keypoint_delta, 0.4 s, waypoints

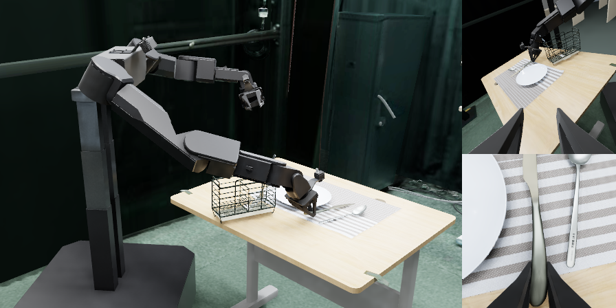R 263 775 1561, 46 85 24, 52 -5 -85, 16. L 101 568 2132, 14 20 -97, -95 32 -7, 36. Camera 802, 0 34 94, 100 0 0

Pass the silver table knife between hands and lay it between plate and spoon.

R503498507506500486490501514 L499499506500504501509501503
